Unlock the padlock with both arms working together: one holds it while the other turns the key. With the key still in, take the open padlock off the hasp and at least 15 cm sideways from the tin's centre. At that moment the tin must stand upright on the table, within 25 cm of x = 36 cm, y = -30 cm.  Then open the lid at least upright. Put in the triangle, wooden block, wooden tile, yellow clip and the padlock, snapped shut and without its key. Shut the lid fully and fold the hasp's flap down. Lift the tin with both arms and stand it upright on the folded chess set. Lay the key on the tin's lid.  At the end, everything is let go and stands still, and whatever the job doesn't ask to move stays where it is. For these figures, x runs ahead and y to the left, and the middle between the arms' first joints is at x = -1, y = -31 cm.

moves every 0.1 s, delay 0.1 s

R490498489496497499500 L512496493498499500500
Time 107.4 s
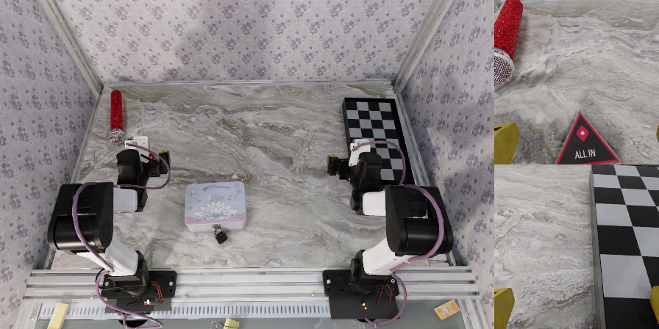C560 R584724391503546589600496499093 L419725393497545589600503502093

R479495478492495499500 L524492485496498499500
R472493469490493498500 L532487479495497499500
R470495464488493497490 L531483476496494498500
R475506458483494496490 L526489473494491498500
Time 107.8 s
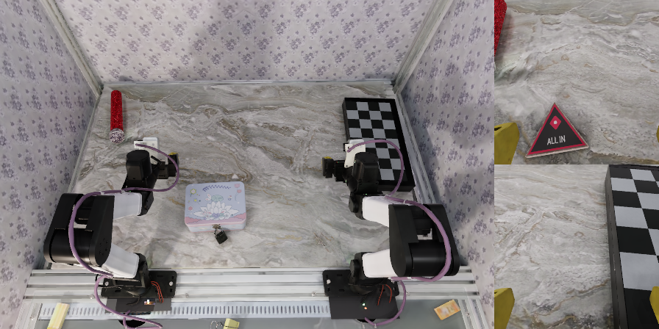C560 R577720386497548588600495506091 L428722389500547588600503498093

R478514455480495496495 L523495471492489498500
R481516453480495495488 L521497470492489499493
R483513452480495496488 L520494470492488499493
R485510453481495496494 L519489473494488499500
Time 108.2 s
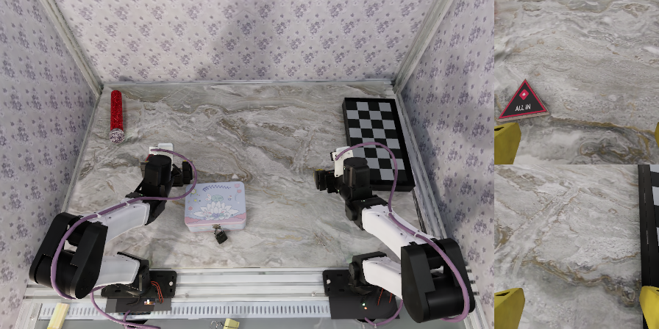C560 R566720375490560580598493518076 L440722380499554584600502500089

R487507453481496496487 L519485474495487498495
R488503453482495496487 L519484474496487498495
R490500454483496496493 L518485472496487498500
R494500453483496496488 L516486470496486499495
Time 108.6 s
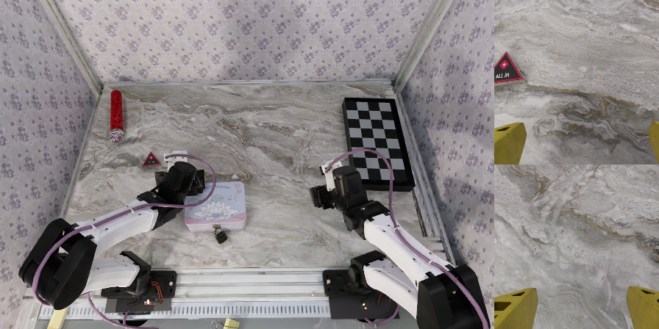C560 R559723361485572567595493529060 L451721370497561579600502503083

R497500451483496495489 L515487469497486499495
R499500452483496495494 L513488469497486499500
R502500452483496495500 L512492468496486500495
R504500453483496495500 L511494466495487501495
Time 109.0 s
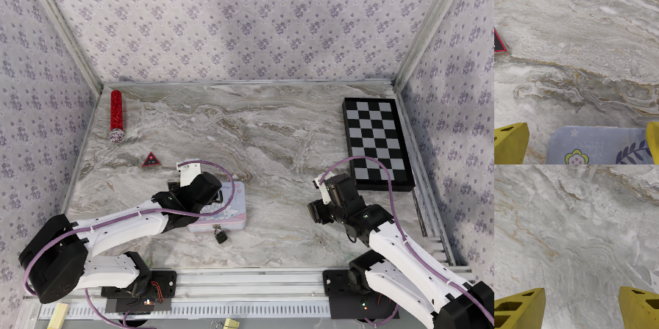C560 R555723348481582555592495539049 L461719360495565575600499507077

R506500454484496495500 L510493467496487502500
R506503458485496496500 L509492466496487502495
R506506462486496497500 L508492465496487502495
R506507466487497498500 L507492465497488502500
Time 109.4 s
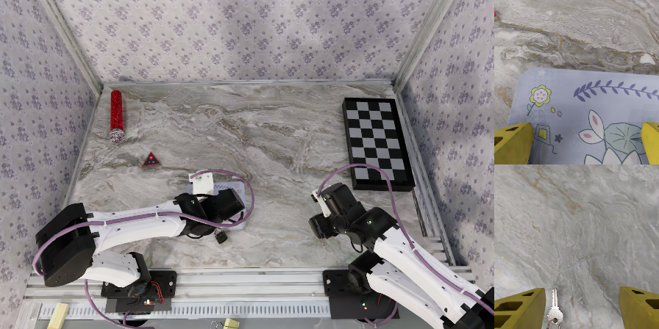C560 R555725337482589542589496546049 L470719349492571570599498513071

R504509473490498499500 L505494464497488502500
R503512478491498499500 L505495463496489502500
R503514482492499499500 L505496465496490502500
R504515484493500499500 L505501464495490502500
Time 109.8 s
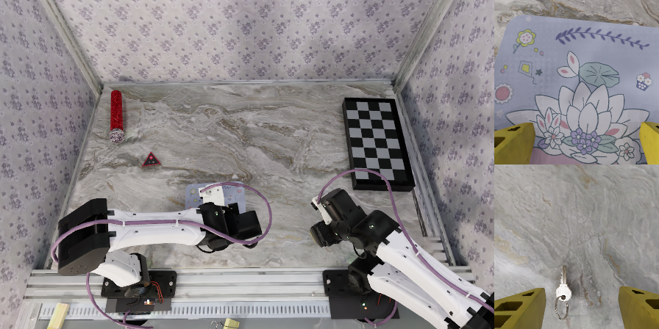C560 R555727332482591537587498550049 L477719337489575566598498519070

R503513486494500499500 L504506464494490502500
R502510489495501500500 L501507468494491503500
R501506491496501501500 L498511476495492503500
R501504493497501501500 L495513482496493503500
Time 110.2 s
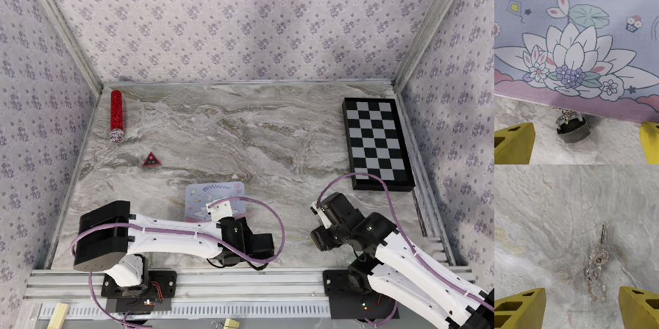C560 R556730330482593534586498551049 L482722327487578561597497524070

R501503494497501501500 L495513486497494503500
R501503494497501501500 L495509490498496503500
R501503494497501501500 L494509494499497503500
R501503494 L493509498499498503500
